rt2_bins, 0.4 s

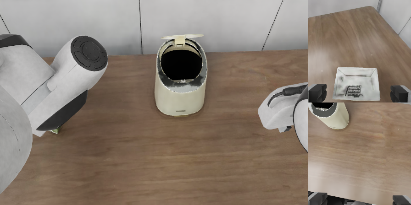R 331 -249 308, 1 0 -100, 3 -100 0, 78. L 561 226 117, 24 45 -86, 88 -48 -1, 77. Camera 112 54 838, 49 -8 -87, -17 -99 0

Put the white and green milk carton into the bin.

0 128 128 128 128 128 128 0 130 132 120 128 128 128 0
